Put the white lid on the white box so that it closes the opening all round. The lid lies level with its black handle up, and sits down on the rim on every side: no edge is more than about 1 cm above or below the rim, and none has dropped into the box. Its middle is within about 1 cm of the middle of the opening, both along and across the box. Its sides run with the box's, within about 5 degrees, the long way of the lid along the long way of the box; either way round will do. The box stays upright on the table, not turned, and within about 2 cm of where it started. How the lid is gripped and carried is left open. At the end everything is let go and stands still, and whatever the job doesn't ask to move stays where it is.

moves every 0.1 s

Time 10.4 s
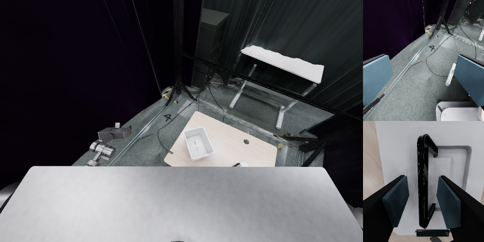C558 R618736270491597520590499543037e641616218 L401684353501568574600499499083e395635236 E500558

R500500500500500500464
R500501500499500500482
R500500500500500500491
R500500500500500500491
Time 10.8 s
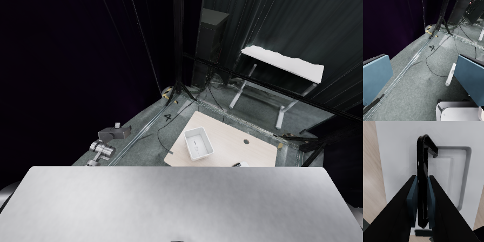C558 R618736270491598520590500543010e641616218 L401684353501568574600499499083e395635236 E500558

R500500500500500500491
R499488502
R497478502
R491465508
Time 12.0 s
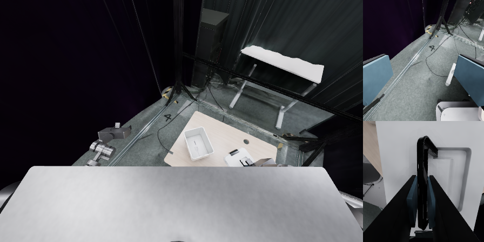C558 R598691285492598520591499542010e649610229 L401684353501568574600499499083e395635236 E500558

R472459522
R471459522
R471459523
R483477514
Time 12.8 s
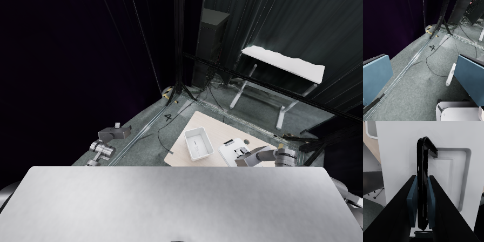C558 R586674294491597520591500542010e641617242 L401684353501568574600499499083e395635236 E500558

hold
R497503501499500501491e497502502
R487509504498501501491e492505509
R474516509497501502491e484508519
R463521514496501504491e477509526
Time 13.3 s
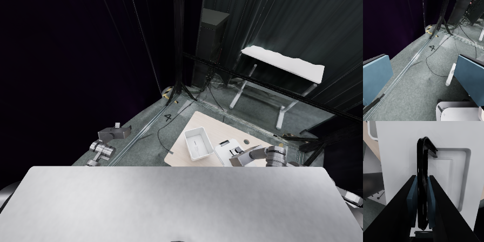C558 R578679297489598516591504541010e636619248 L401684353501568574600499499083e395635236 E500558

R455524518496502503491e470509533
R450525521496502502491e464506540
R446523525496501502491e460502543
R447519529498502501491e456497545
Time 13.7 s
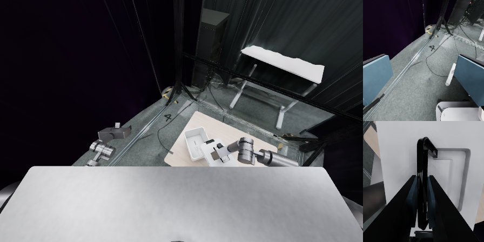C558 R556690306486598510592509538010e620621265 L401684353501568574600499499083e395635236 E500558

R450514533500503499491e454491545
R455509537501503497491e452486543
R460503541503504497491e454482539
R466497542505504497491e458479533
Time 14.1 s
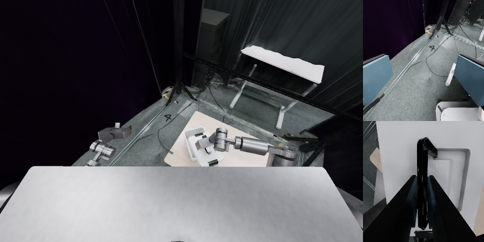C558 R538694322490599513595505532010e601615282 L401684353501568574600499499083e395635236 E500558

R473493540506504497491e463479527
R479491535506504498491e469481520
R485491527505503498491e477485513
R491494516503502499491e486491508
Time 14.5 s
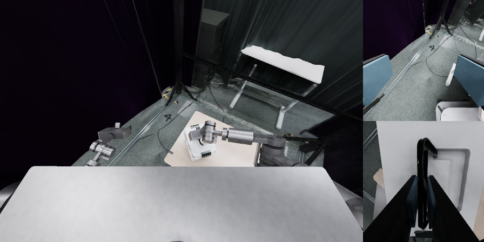C558 R530691336494598521596500527010e589608291 L401684353501568574600499499083e395635236 E500558

R496497506e495497503
hold
hold
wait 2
R500508500e497502498
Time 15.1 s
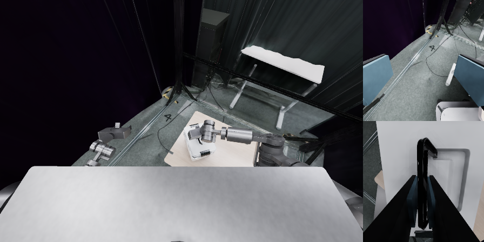C558 R530692337494597522597500526010e588608291 L401684353501568574600499499083e395635236 E500558

R500525501e490506493
R502534502e485508490
R503526501e488506492
R501510500e494502497
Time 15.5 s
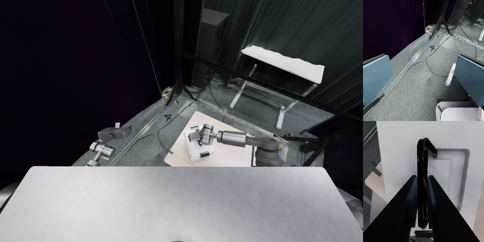C558 R531703337495598521597500526010e584610288 L401684353501568574600499499083e395635236 E500558

hold
hold
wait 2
R500501500
R500503499
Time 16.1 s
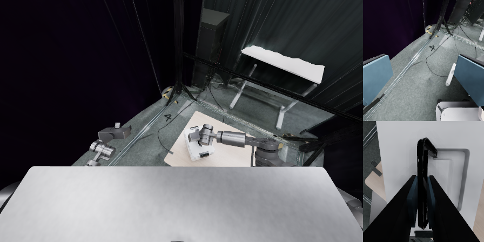C558 R530703338494598521597500526010e583610288 L401684353501568574600499499083e395635236 E500558

R500503499
R500502500
R500502500
R500503500
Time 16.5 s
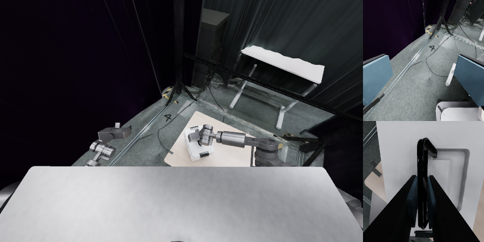C558 R530703338494597522597500526010e583610288 L401684353501568574600499499083e395635236 E500558

R500503500
R500503500
hold
R500502500
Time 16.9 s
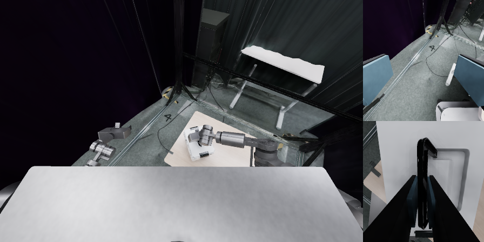C558 R530704338494597522597500526010e582610287 L401684353501568574600499499083e395635236 E500558

R500502500
R500502500
R499503500e498497503
R499503500e498496503
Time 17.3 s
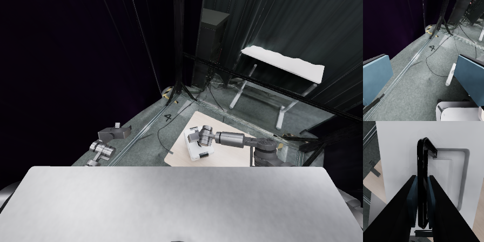C558 R530705338494597522597500526010e582610288 L401684353501568574600499499083e395635236 E500558

R500500500
R500500500
hold
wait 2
R500500500500500500514
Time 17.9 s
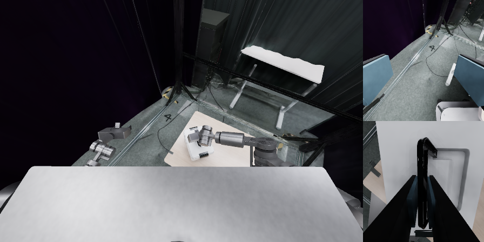C558 R530705338494597522596500526010e581609288 L401684353501568574600499499083e395635236 E500558

R500500500500500500512
hold
hold
hold
hold
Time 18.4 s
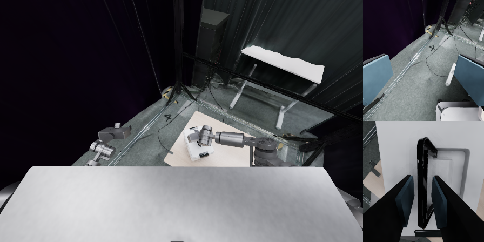C558 R530705338494597522596500526022e582609288 L401684353501568574600499499083e395635236 E500558

R500491500500500500540
R500482500500500500540
R500470501500500500540
R500460501500500500525
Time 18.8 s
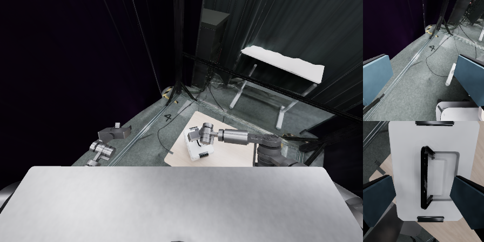C558 R530696337495598521596500527076e586607291 L401684353501568574600499499083e395635236 E500558

R500458502500500501509
R500458502
R500458501
R500458501
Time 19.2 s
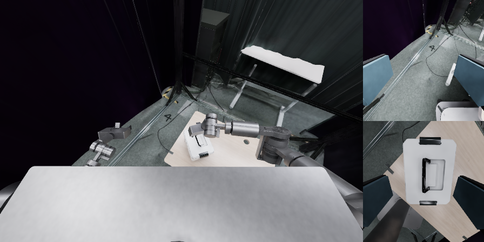C558 R530677337494598521596500527081e592601296 L401684353501568574600499499083e395635236 E500558

R500476502
R500494502
hold
hold
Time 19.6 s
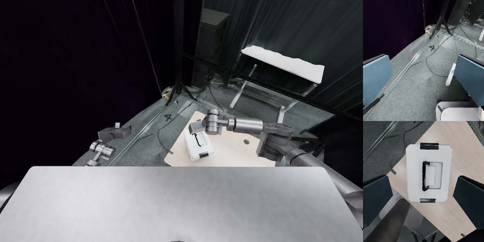C558 R529673338493597521596501527081e593599298 L401684353501568574600499499083e395635236 E500558

hold
hold
hold
hold
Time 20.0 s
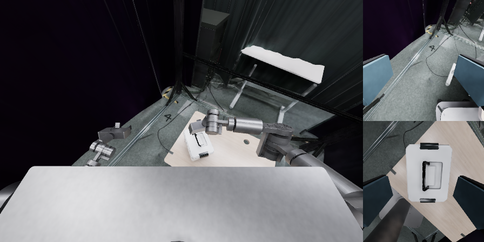C558 R529673338493597521596501527081e593599298 L401684353501568574600499499083e395635236 E500558

hold
hold
hold
hold
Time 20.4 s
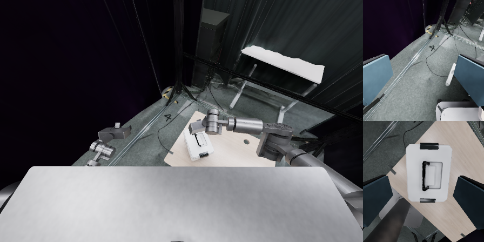C558 R530673338493597521596501527081e593599298 L401684353501568574600499499083e395635236 E500558

hold
hold
hold
hold
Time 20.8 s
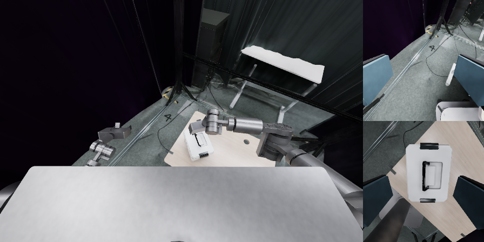C558 R530673338493597521596501527081e593599298 L401684353501568574600499499083e395635236 E500558

done
